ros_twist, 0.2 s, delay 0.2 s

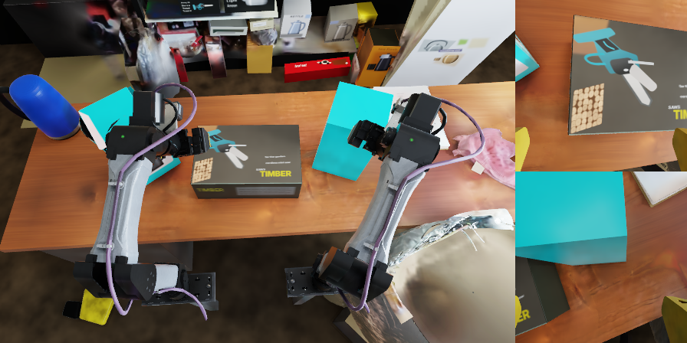R 273 -334 313, 55 -9 -83, -43 -88 -20, 93. L 321 148 288, 49 -22 -84, -4 -97 23, 93. Camera -118 -27 966, 46 -1 -89, -5 -100 -1

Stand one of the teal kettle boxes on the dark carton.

right_twist: {linear: {x: 0.048, y: -0.131, z: -0.036}, angular: {x: 0.80, y: -0.42, z: -0.59}}
right_gripper: {position: 0.088}
left_twist: {linear: {x: 0.099, y: -0.240, z: -0.045}, angular: {x: -0.62, y: 0.04, z: 0.16}}
left_gripper: {position: 0.089}
